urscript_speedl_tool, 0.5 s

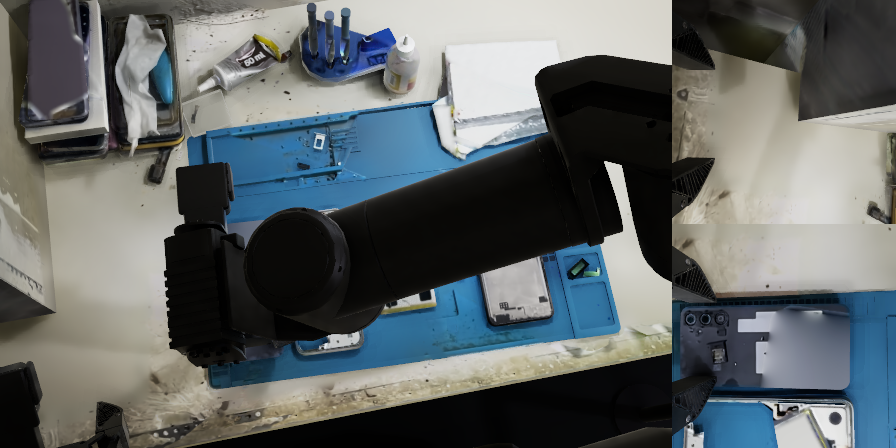R -93 835 127, -1 100 -1, 99 1 13, 68. L -267 795 36, -26 86 44, 94 13 30, 80. Camera 852, 0 96 29, 100 0 0

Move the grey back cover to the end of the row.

speedl(in_tool([0.000, -0.004, 0.012, 0.00, 0.00, 0.00]), a=5) # right
rq_move(104) # right
speedl(in_tool([0.000, 0.000, 0.000, 0.00, 0.00, 0.00]), a=5) # left
rq_move(69) # left
